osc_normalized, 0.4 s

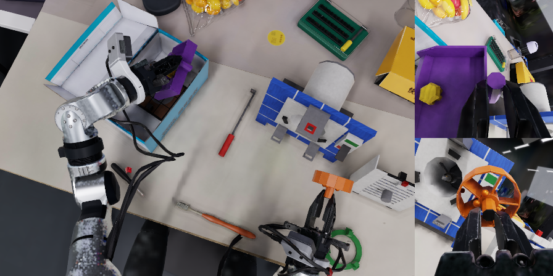R 295 -159 145, 97 7 23, -6 -85 52, 13. L 428 201 172, 87 -37 -33, 5 -60 80, 14. Camera 140 12 807, 25 11 -96, 39 -92 0

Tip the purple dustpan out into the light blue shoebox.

[0.000, 0.000, 0.000, 0.000, 0.000, 0.000, 1.00, -0.006, 0.083, -0.022, -0.202, -0.012, 0.008, 1.00]
